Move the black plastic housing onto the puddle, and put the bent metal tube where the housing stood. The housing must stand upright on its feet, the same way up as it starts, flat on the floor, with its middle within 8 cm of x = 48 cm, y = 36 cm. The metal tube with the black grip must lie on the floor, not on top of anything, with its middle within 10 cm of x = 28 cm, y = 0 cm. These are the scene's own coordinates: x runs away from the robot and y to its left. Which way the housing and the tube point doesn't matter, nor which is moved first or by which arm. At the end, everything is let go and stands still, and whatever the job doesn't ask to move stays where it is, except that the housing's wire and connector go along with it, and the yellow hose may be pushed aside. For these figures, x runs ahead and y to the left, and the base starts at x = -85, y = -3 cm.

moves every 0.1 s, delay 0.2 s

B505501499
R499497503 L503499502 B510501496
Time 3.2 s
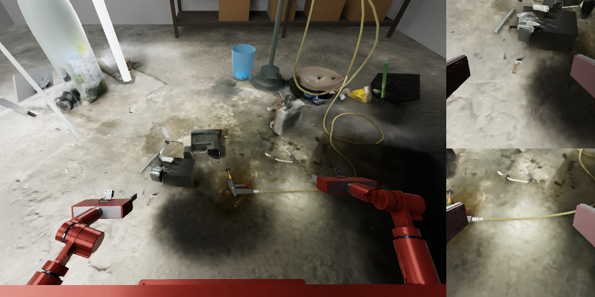C547 R603674377501569572600501498094e606632255 L399687363500568573600498502093e395635239 E500547

R499497503 L503499502 B515502493
R500498502 L502500501 B518503492
R500498502 L502500500 B518503492
R500498501 L503500501 B518503491
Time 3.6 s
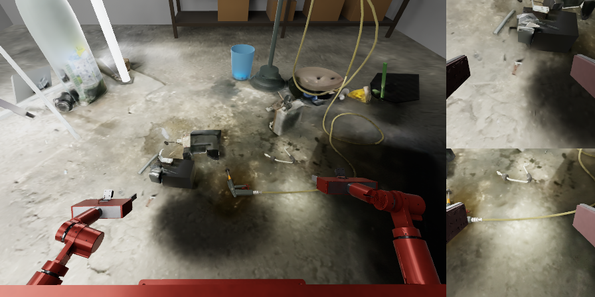C547 R603674377501569572600501498094e606632254 L399687363500568573600498502093e395635238 E500547

B518503491
B518503491
B518504491
B518504492
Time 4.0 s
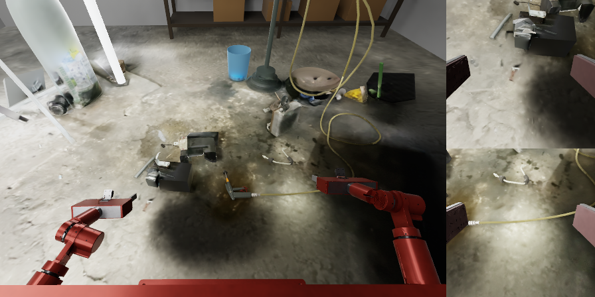C547 R603674377501569572600501498094e606632254 L399687363500568573600498502093e395635238 E500547

B519504492
B519503491
B519503491
B518503491
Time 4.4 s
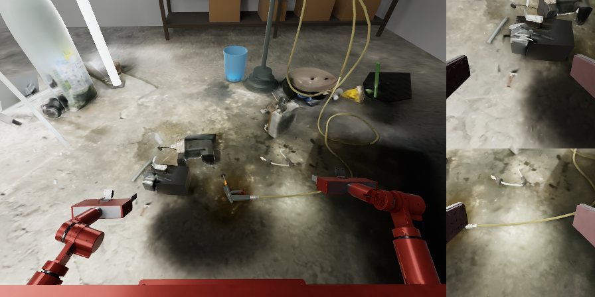C547 R603674377501569572600501498094e606632254 L399687363500568573600498502093e395635238 E500547

B518503491
B518504491
B518504491
B518504492
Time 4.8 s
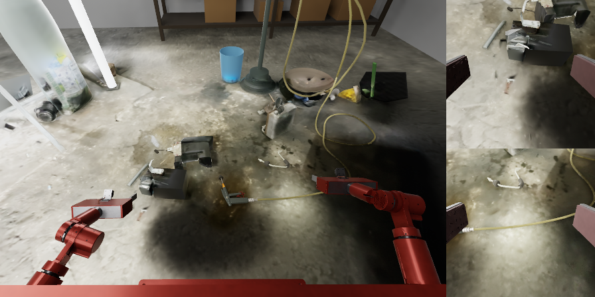C547 R603674377501569572600501498094e606632254 L399687363500568573600498502093e395635238 E500547

B519503492
B519503491
B519503491
B518503491
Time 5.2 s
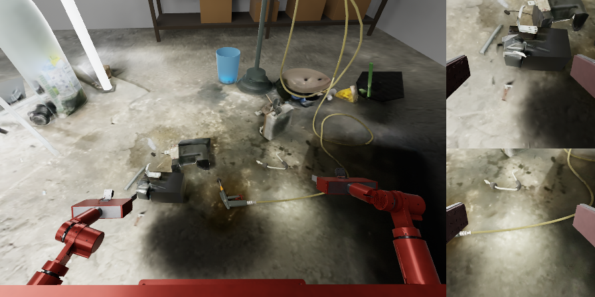C547 R603674377501569572600501498094e606632254 L399687363500568573600498502093e395635238 E500547

B518504491
B518504491
B518504492
B518503491
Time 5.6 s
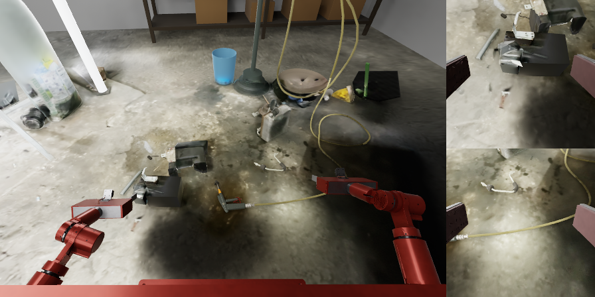C547 R603674377501569572600501498094e606632254 L399687363500568573600498502093e395635238 E500547

B518503491
B518503492
B519503491
B519503491
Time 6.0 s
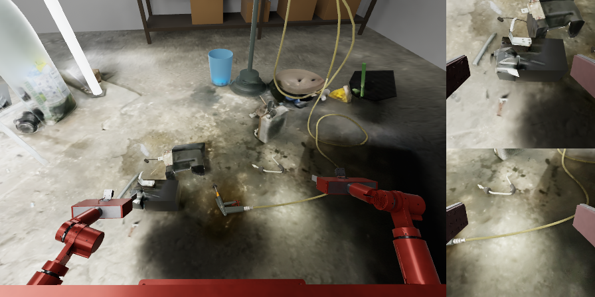C547 R603674377501569572600501498094e606632254 L399687363500568573600498502093e395635238 E500547

B519504491
B518504491
B518504492
B518503491
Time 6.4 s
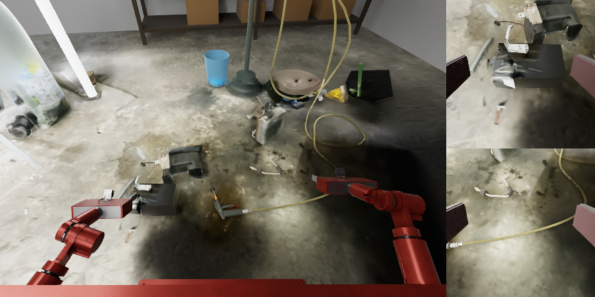C547 R603674377501569572600501498094e606632254 L399687363500568573600498502093e395635238 E500547

B518503491
B518503491
B518503491
B518503491
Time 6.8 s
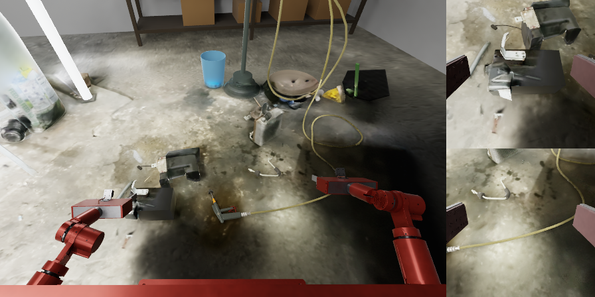C547 R603674377501569572600501498094e606632254 L399687363500568573600498502093e395635238 E500547

B519503491
B519503491
B519503492
B519503492
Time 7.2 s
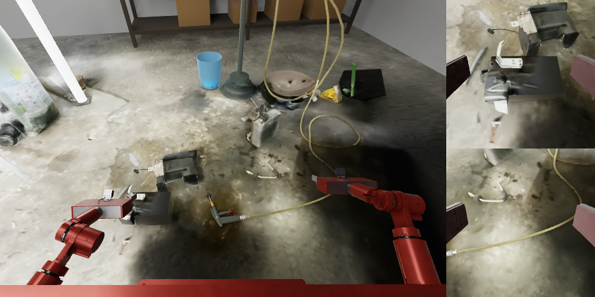C547 R603674377501569572600501498094e606632254 L399687363500568573600498502093e395635238 E500547

B518502491
B518502491
B518502491
B518502491
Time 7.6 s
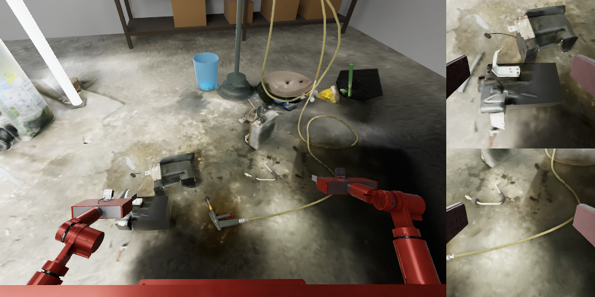C547 R603674377501569572600500498094e606632254 L399687363500568573600498502093e395635238 E500547

B519502492
B519502491
B519501491
B519501491
